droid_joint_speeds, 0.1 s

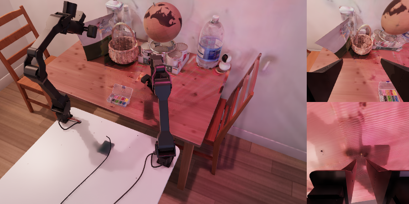R joints 31 130 105 -64 0 46, 375 -74 38, 1 0 -100, -25 -97 -1, 20. L joints 4 75 91 -55 1 -1, 356 326 355, 78 4 -63, 7 -100 2, 86. Camera -538 -499 1019, 62 30 -72, 43 -90 0

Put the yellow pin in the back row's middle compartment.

[-0.03, 0.01, 0.00, 0.00, -0.02, -0.02, 0.77, 0.00, 0.00, 0.00, 0.00, 0.00, 0.00, 0.00]
